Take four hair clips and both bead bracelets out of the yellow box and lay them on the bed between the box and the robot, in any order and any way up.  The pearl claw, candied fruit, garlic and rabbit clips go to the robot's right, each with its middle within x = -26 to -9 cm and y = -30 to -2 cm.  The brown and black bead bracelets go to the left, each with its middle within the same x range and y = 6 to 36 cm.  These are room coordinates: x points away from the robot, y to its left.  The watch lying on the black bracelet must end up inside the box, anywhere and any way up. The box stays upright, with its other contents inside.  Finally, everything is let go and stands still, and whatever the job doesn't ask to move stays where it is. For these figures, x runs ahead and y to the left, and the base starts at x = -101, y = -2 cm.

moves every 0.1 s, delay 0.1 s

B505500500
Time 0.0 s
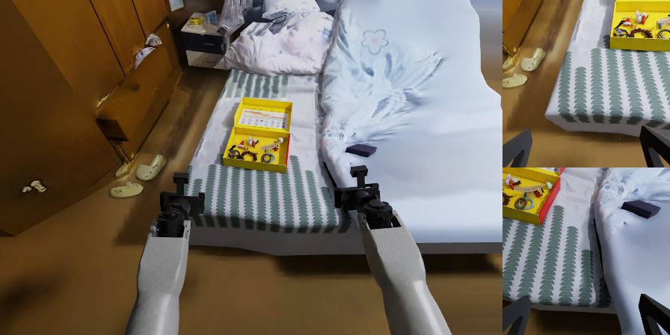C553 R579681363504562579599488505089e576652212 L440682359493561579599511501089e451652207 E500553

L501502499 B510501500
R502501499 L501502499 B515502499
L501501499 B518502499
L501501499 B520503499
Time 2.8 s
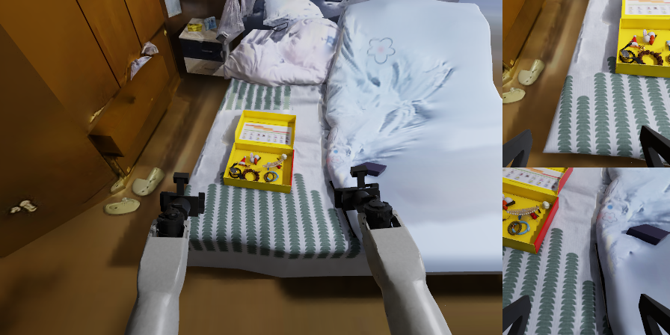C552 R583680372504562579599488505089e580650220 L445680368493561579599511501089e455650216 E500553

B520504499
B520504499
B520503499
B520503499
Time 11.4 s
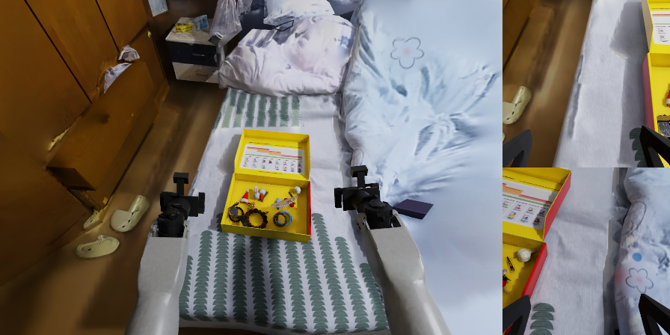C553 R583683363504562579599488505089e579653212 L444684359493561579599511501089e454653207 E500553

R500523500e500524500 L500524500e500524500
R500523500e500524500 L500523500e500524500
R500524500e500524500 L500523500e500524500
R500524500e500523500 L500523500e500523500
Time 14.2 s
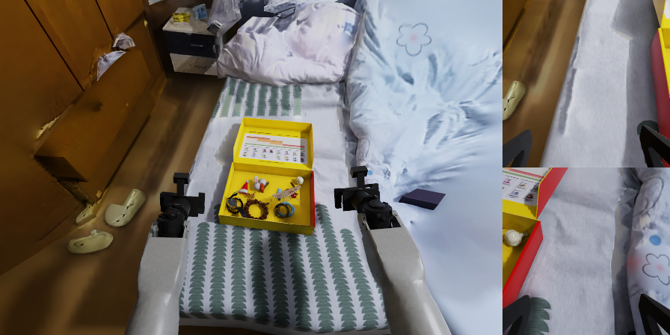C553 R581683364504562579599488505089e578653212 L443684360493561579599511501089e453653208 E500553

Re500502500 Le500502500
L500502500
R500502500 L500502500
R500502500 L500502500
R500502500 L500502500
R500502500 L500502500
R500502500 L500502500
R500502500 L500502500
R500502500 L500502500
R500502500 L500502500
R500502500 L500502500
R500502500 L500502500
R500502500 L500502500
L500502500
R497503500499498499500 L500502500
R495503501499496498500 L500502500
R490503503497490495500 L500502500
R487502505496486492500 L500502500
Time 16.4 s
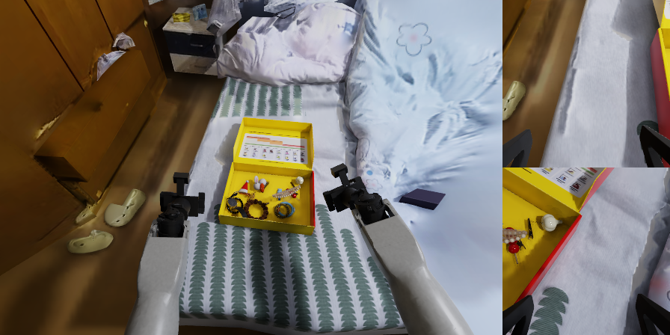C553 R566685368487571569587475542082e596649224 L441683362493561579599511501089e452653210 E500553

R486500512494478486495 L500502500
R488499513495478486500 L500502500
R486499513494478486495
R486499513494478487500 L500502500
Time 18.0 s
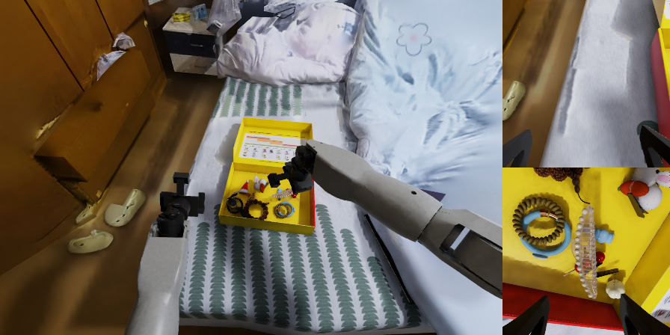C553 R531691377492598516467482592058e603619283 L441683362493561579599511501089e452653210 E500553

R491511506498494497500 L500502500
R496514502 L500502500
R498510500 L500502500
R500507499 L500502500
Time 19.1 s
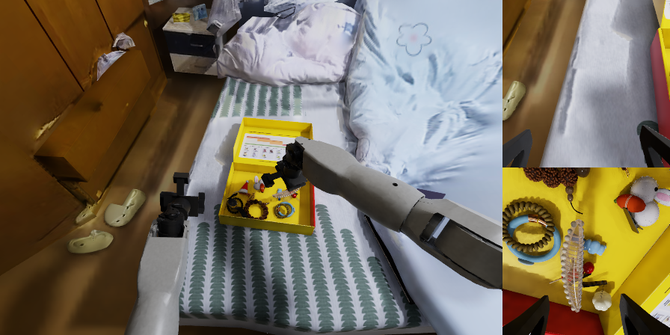C553 R528694378494599514461485591058e597618287 L441683362493561579599511501089e452653210 E500553

R500502500 L500502500
L500502500
L500502500
L500502500
hold
R500502500 L500502500
R500502500 L500502500
L500502500
L500502500
R502505497 L500502500
R504508494500502499500 L500502500
R505518494 L500502500
R505526495500502499500 L500502500
R503528498 L500502500
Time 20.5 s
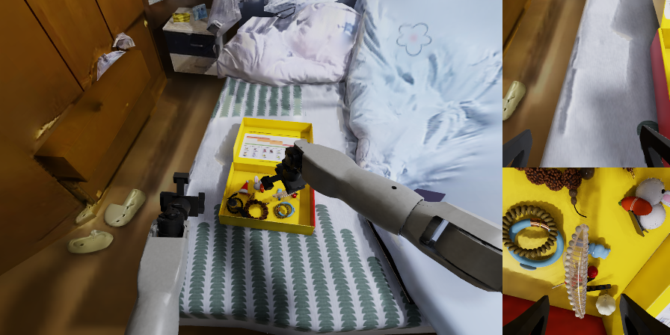C553 R530699377495599515463485592058e596620286 L441683362493561579599511501089e452653210 E500553

R500527499 L500502500
R495523501 L500502500
R495521502 L500502500
R496517502 L500502500
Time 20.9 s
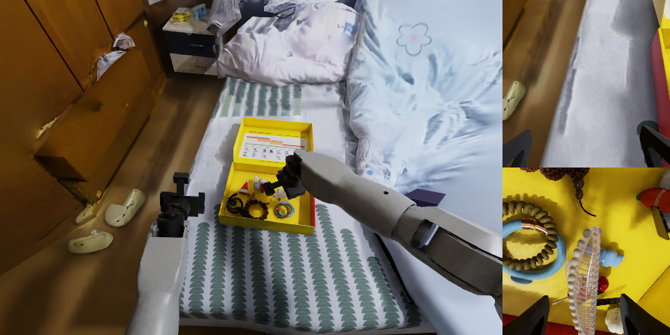C553 R530708378496599514463485592058e593622285 L441683362493561579599511501089e452653210 E500553

R498514500 L500502500
R499508500 L500502500
R499504500 L500502500
R499502500500500501460 L500502500
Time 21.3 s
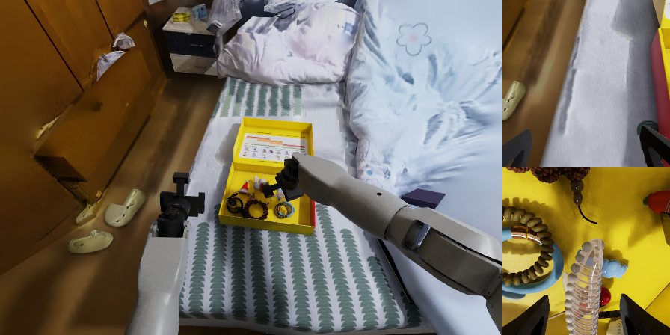C553 R530710378496599514463485592058e591622285 L441683362493561579599511501089e452653210 E500553

R499502500500500501460 L500502500
R499502500500500500460 L500502500
R500502500500500500477 L500502500
R500502500500501500480 L500502500
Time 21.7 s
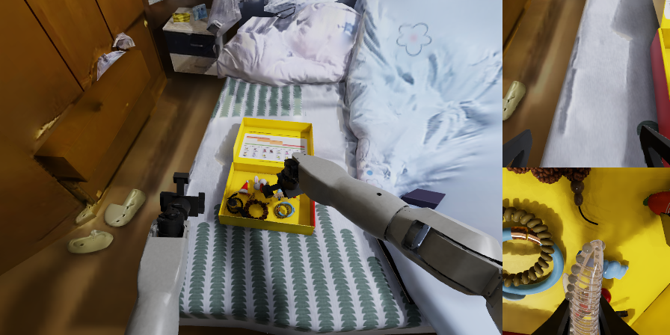C553 R529711378495599514463485592021e591623285 L441683362493561579599511501089e452653210 E500553

R500502500500501500480 L500502500
R500502500500500500480 L500502500
R499498500 L500502500
R499493500 L500502500
R500480499501501500490 L500502500
R500469499502502500490 L500502500
R503463498507504499490 L500502500
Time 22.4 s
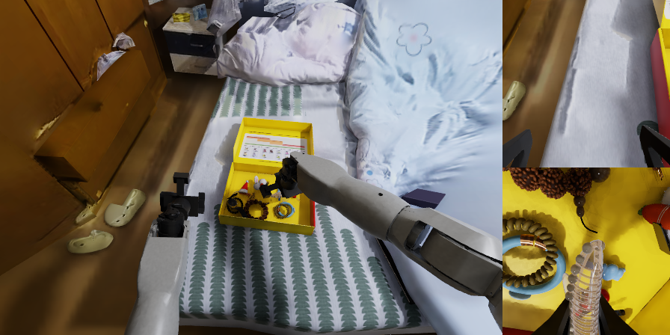C553 R527705375495599514463485592021e594622284 L441683362493561579599511501089e452653210 E500553

R505462497510505498490 L500502500
R504468495510505499490 L500502500
R504476495509504499490 L500502500
R503487494506503499490 L500502500
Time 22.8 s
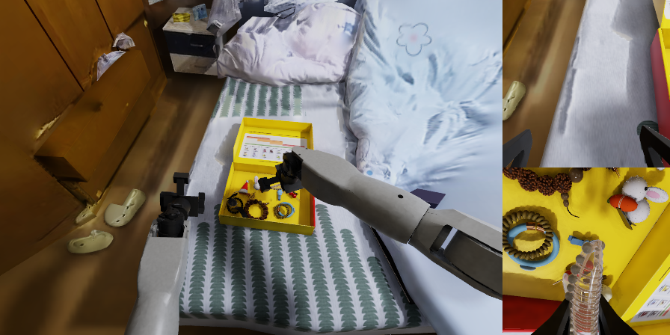C553 R527689375498596529470472591021e602620282 L441683362493561579599511501089e452653210 E500553

R504493496504502499490 L500502500
R503498499 L500502500
R503500501 L500502500
R503501501 L500502500
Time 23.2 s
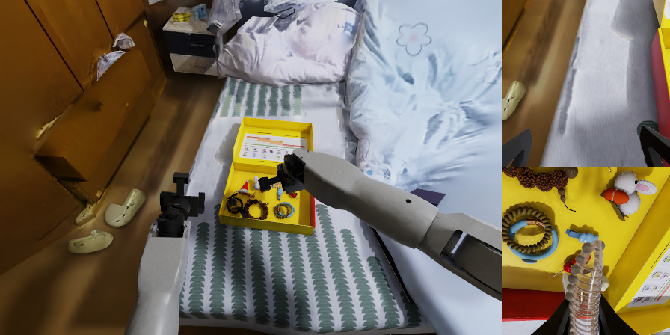C553 R527688374498595531471470591021e605620281 L441683362493561579599511501089e452653210 E500553

R503501501 L500502500
R503501501 L500502500
R502501501 L500502500
R501502501 L501502500
L500502500
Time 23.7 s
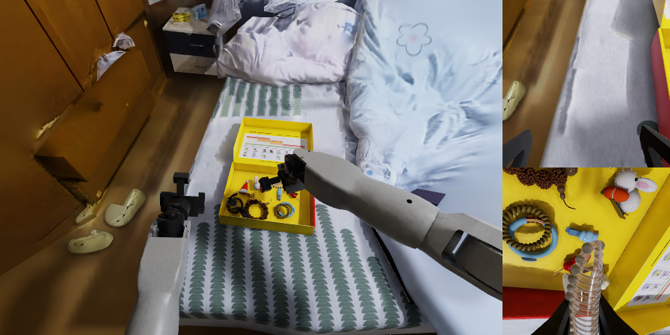C553 R528688374499595531471469591021e606621280 L441683362493561579599511501089e452653210 E500553

L500502500
L500502500
L500502500
L500502500
hold
L500502500
R502501497501502502490 L500502500
R505501493503504503490 L500502500
R513504482506509505490 L500502500
R521506474508512507490 L500502500
R528509462509516510490 L500502500
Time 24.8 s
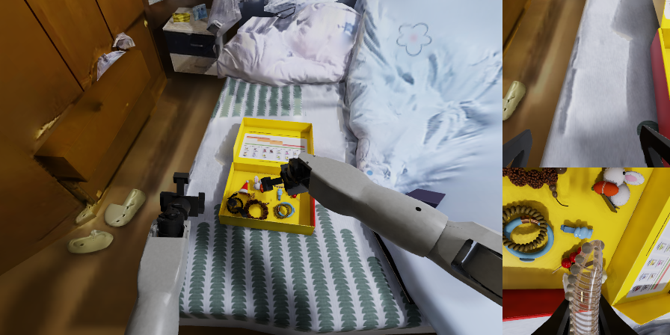C553 R532685370495590543487457589021e612624271 L441683362493561579599511501089e452653210 E500553

R533513454510519512490 L500502500
R534511451511522514490e521535413 L500502500
R537509447513525516490e512539398 L500502500
R542507442515530519490e503542382 L500502500
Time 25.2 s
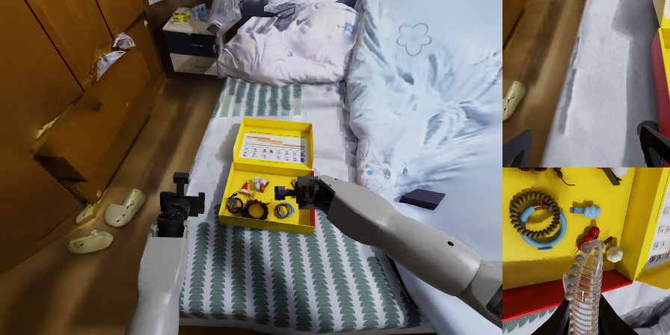C553 R540687363493586551504449586021e618630256 L441683362493561579599511501089e452653210 E500553

R548508434516534522490e493544364 L500502500
R556509427515539526490e480544347 L500502500
R564510420515545529490e466543332 L500502500
R570509415514549533490e450540321 L500502500
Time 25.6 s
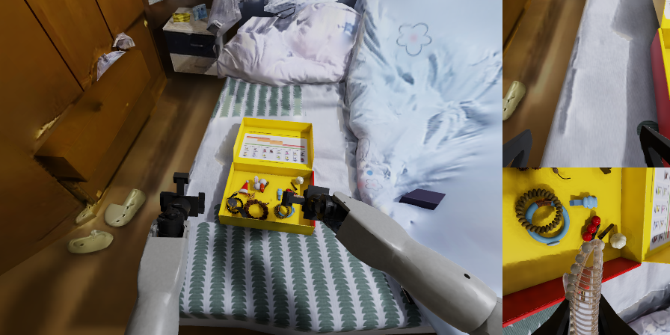C553 R543687356490581558522444580021e618637240 L441683362493561579599511501089e452653210 E500553

R578511408513554537490e435535312
R587512403511558540490e422529307 L500502500
R596514397509563543490e409522304 L500502500
R604517393506566546490e397514305 L500502500
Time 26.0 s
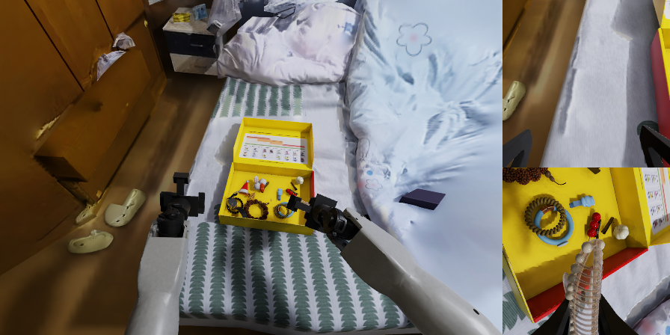C553 R545686349486576564543447573021e611643223 L441683362493561579599511501089e452653210 E500553

R611520388504570548490e386506308 L500502500
R617529385502573549490e377500317 Le500502500
R621537382499575550490e371493328 Le499503500
R620553383497576549490e369489347
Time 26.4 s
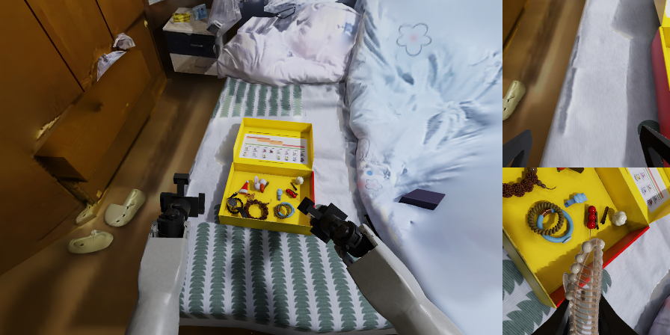C553 R551686340483571568568458560021e599648202 L443684360493561579599511501089e453653208 E500553

R617567385494576547490e372485366
R607577393492571542490e385484390 Le500503500
R596584402491565536490e400485413 Le500504500
R582580413491556530490e420486431
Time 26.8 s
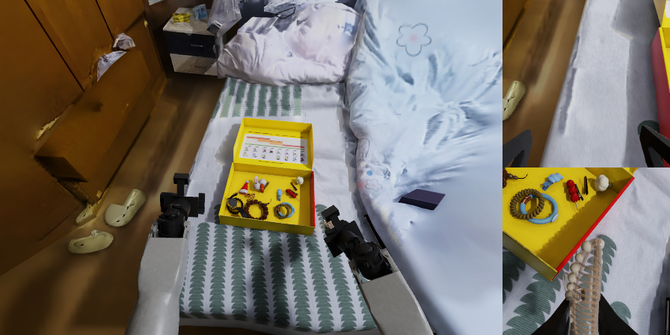C553 R565692330489569571592480534021e581649183 L443684360493561579599511501089e453653208 E500553

R563572425491545523490e440488449 L500502500
R540560441492530515514e463492466 L500502500
R513540465495514507500e485496482
R495518491499502503515
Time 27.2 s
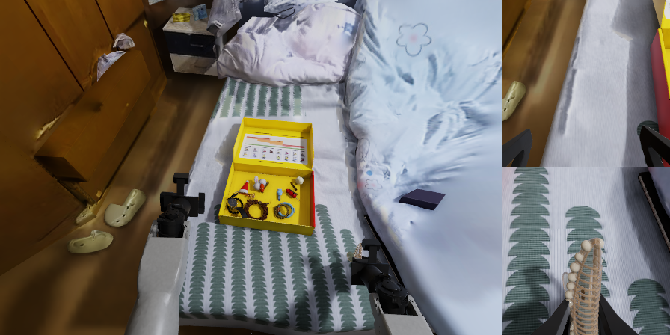C553 R583715309503576565600500495033e568645170 L443684360493561579599511500089e453653208 E500553

R496503507502499501505
R500501506502500500526 L500502500
R500502502501500500525 L500502500
R499503500500500500515 L500502499
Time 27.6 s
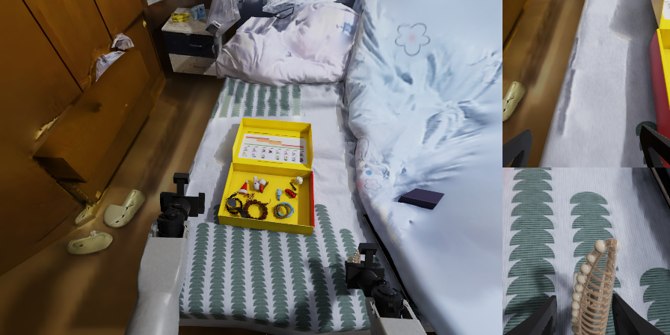C553 R581714311503574567600500496059e568645170 L443684360493561579599511501089e453653208 E500553

R499503500 L500502500
R499503500
R500503500
R500502500 L500502499
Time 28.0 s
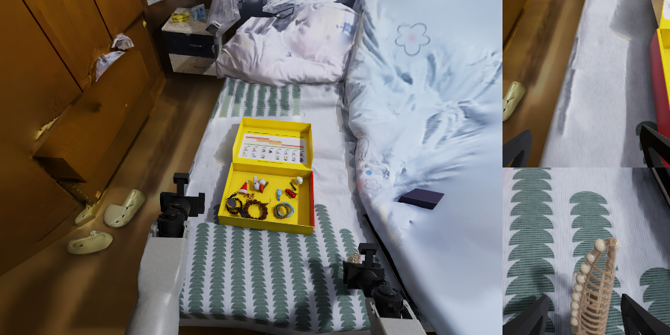C553 R581714311503574567600500496059e568645170 L443684360493561579599511501089e453653208 E500553

L500502499
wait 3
L500502500
R500502500 L500502500
R500502500
R499502500
R499502500 L500502500
R500502500 L500502500
L500502500
L500502500
R500502500 L500502500
R500496499 L500502500
R500490497
R499475495502500500500
R498462494504499500500e509494481 L500502500
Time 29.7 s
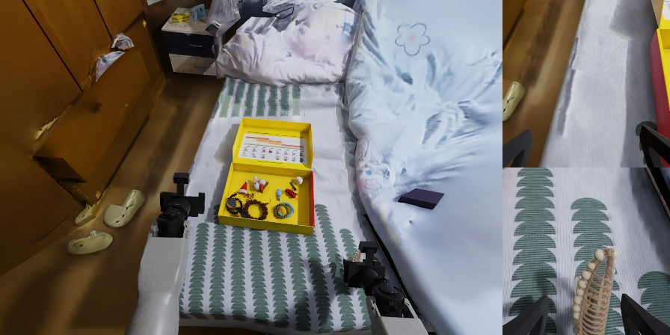C553 R581708312503573568600500496059e569645169 L443684360493561579599511501089e453653208 E500553

R487461507503495499500e518499493
R478463524503490497500 L500502500
R469477546503487496493 L500502500
R467486561503486495493
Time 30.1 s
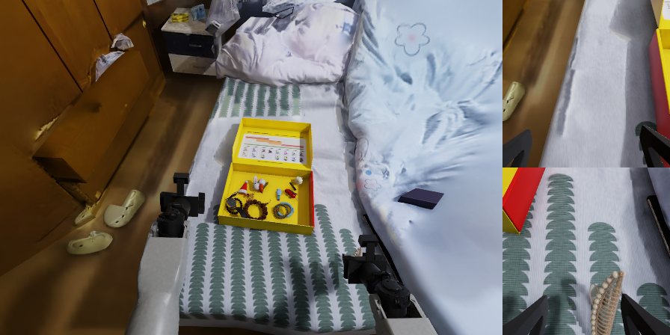C553 R573695317497571571600498506057e574645172 L443684360493561579599511501089e453653208 E500553

R466495565502485494491 L500502500
R466499565501485494500 L500502500
R465499567501484494493e519514571
R463499570502484494495e517511577
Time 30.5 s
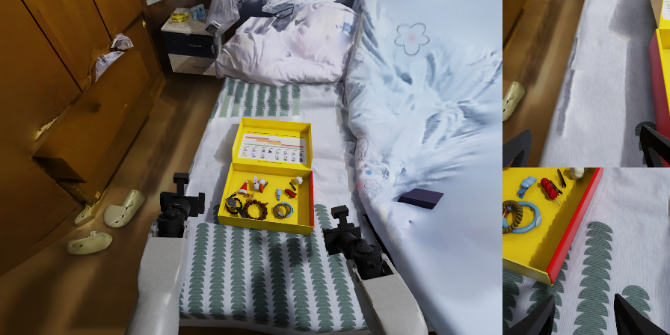C553 R559694338488570570597492524046e580651192 L443684360493561579599511501089e453653208 E500553

R461500574501483493493e514507583
R459501577500482493500e511503590 L500502500
R463508574495484493500e506499593 L500502500
R466515572491485492500e501494597 L500502500
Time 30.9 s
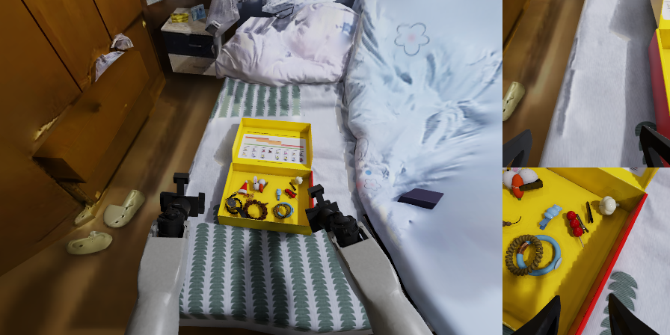C553 R547695356481571567591487539039e582652213 L443684360493561579599511501089e453653208 E500553

R473521562488489492500e497491590 L500502500
R479524554485492492500e493488584 L500502500
R487521541487495494500e492489567 L500502500
R493516531489497495500e492491550 L500502500
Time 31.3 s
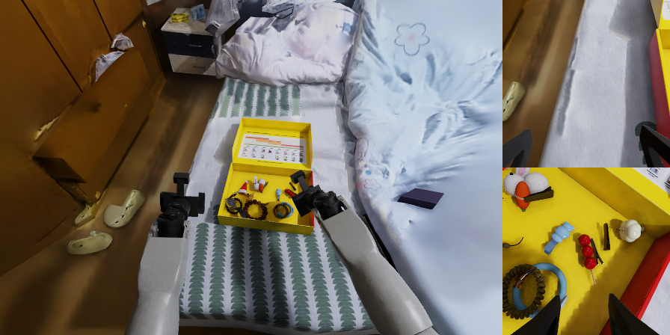C553 R540702369480580556586487549039e581650232 L443684360493561579599511501089e453653208 E500553

R496507519494499497500e494495529 L500502500
R497501508 L500502500
R498501500 L500502500
R499507496 L500502500
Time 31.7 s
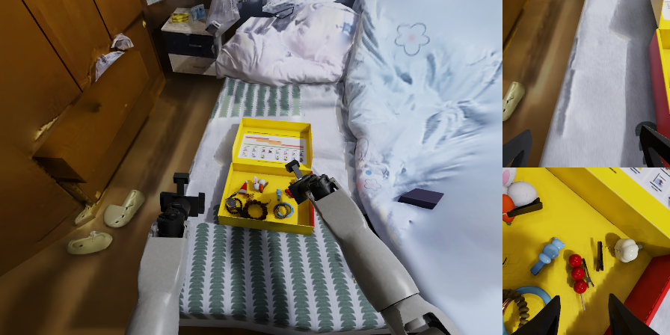C553 R539701376482583553585486551039e580648243 L443684360493561579599511501089e453653208 E500553

R498506496 L500502500
R499505497 L500502500
R499503498 L500502500
R499503499 L500502500
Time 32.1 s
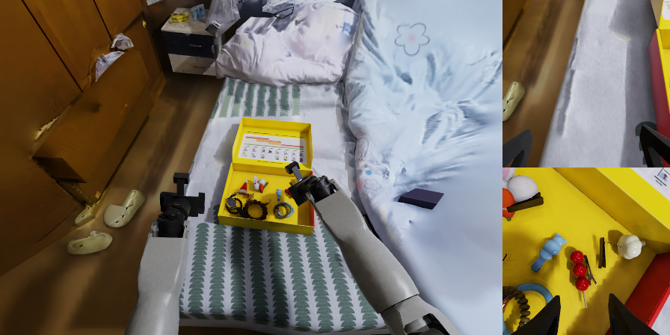C553 R539703375482584552585487551039e580648242 L443684360493561579599511501089e453653208 E500553

R499502500 L500502500
L500502500
L500502500
L500502500
L500502500
L500502500
L500502500
L500502500
R500502500 L500502500
R498505501500498499500 L500502500
R498508503500497498500 L500502500
R496516508501493496492 L500502500
